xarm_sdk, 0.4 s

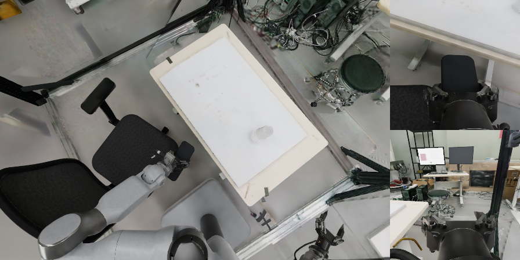R 540 -194 113, 95 16 -27, 16 -99 -1, 88. L 132 472 -16, 52 7 -85, 31 -94 12, 88. Camera 151 377 1049, 11 16 -98, 81 -59 -1
right.set_servo_cartesian([539.9, -193.9, 113.1, -177.8, -74.1, 7.1])
right.set_gripper_position(850)
left.set_servo_cartesian([131.9, 472.1, -16.1, 172.2, -30.8, 22.3])
left.set_gripper_position(850)

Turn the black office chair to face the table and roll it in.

left.set_servo_cartesian([143.6, 377.4, -15.6, 170.3, -31.9, 14.2])
left.set_gripper_position(794)
